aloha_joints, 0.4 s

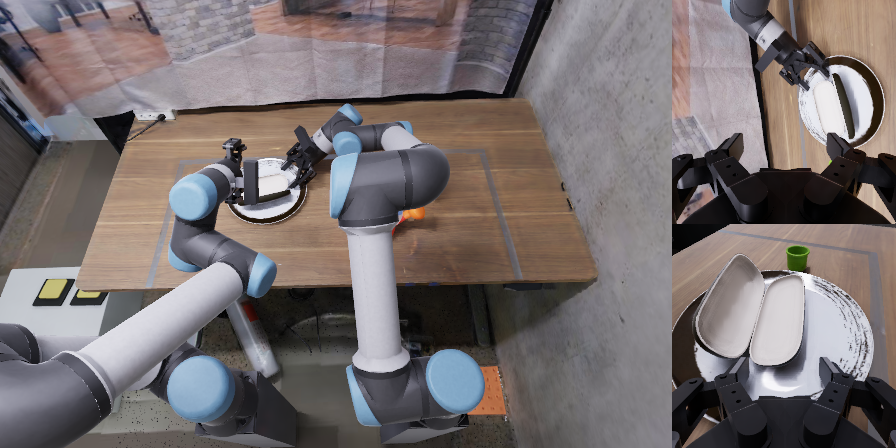R joints -175 -39 74 -106 -41 -113, 667 128 27, -27 73 -63, 94 35 -1, 72. L joints -211 -107 139 -171 -72 75, 495 199 290, 77 -10 -63, -62 9 -78, 85. Camera -134 -32 1042, 52 1 -86, -3 -100 -2
[-3.680, -1.863, 2.425, -2.985, -1.259, 1.315, 1.00, -3.058, -0.672, 1.284, -1.859, -0.723, -1.980, 0.84]

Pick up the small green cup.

[-3.680, -1.864, 2.425, -2.985, -1.259, 1.315, 1.00, -3.078, -0.713, 1.260, -1.781, -0.735, -2.007, 0.99]
